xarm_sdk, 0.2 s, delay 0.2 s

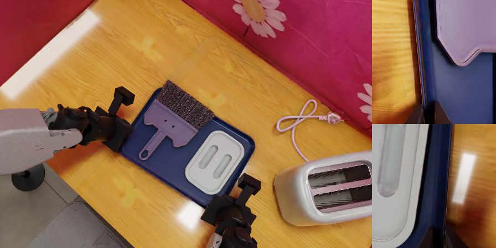R 520 -172 24, 39 29 -87, 27 -94 -19, 10. L 484 128 23, 43 -15 -89, 8 -98 21, 10. Camera 430 -124 819, 20 18 -96, 67 -74 0
right.set_servo_cartesian([520.3, -171.7, 23.5, -167.6, -26.6, 10.2])
right.set_gripper_position(97)
left.set_servo_cartesian([483.8, 127.8, 22.9, 167.0, -23.8, 9.9])
left.set_gripper_position(93)

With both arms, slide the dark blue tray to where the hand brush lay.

right.set_servo_cartesian([550.2, -109.0, 27.2, -167.5, -26.7, 15.0])
right.set_gripper_position(0)
left.set_servo_cartesian([488.2, 186.6, 25.4, 167.4, -24.2, 14.4])
left.set_gripper_position(0)
